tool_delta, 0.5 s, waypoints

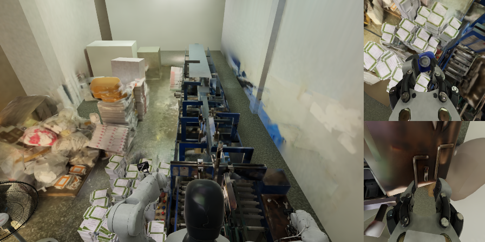R 755 1340 656, 21 96 20, 98 -20 -6, 48. L -223 1003 813, -36 69 62, 87 1 49, 27. Camera 1634, 0 55 83, 100 0 0

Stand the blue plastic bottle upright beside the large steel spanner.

R546429378524541483557 L517605399454501542473
